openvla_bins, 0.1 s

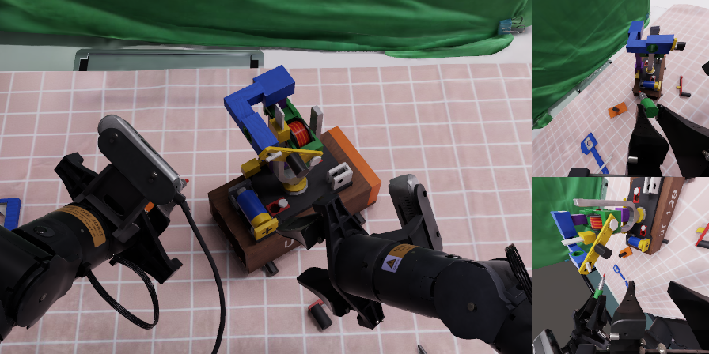R 38 77 722, -62 -7 78, 35 86 36, 57. L -110 20 696, 34 -22 91, 69 71 -9, 20. Camera 861, 0 -49 -87

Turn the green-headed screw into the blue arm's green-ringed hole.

130 129 133 139 132 120 146 125 123 129 133 131 115 0
